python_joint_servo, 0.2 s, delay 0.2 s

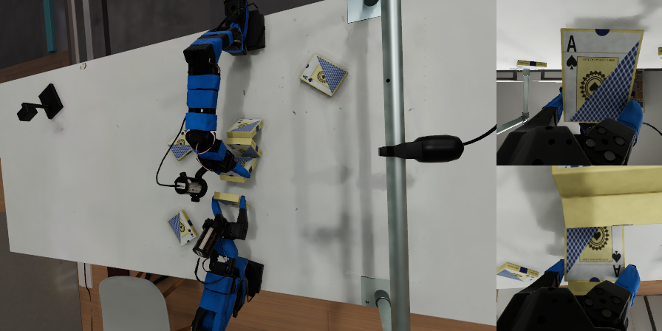R joints 8 38 -37 56 92, 19 35 80, 4 55 -84, -100 9 1, 65. L joints -3 -57 84 -1 93, -8 94 96, -6 -89 -44, 100 -7 -1, 65. Camera -251 -32 645, 36 7 -93, -93 -1 -36
right.servo_j([0.133, 0.664, -0.646, 0.970, 1.601])
right.gripper.move(0.065)
left.servo_j([-0.058, -0.993, 1.462, -0.011, 1.630])
left.gripper.move(0.065)

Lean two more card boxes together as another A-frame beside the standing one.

right.servo_j([0.130, 0.603, -0.665, 0.953, 1.614])
right.gripper.move(0.025)
left.servo_j([-0.058, -0.990, 1.460, -0.015, 1.632])
left.gripper.move(0.024)
